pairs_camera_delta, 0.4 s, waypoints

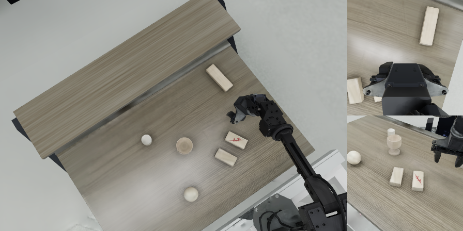R 183 -18 892, -21 -1 98, 61 -78 13, 46. Camera 934, 0 -19 -98

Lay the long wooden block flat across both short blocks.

position x=-40 y=-105 z=+38 rotation rx=-12.1 ry=+14.1 rz=+8.8 grip=+2
